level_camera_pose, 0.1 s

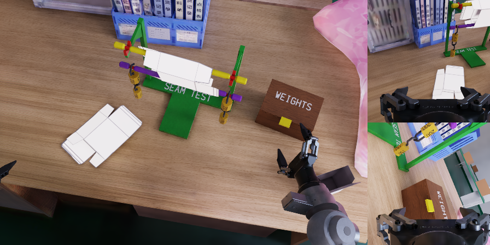R 282 1037 394, -13 37 92, 41 -83 39, 102. L -427 904 312, 44 57 69, 84 1 -54, 102. Camera 1163, 0 92 39, 100 0 0
R571759349487537592541417539102 L393726328544557569584501446102

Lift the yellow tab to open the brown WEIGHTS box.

R570763352489539591524412541102
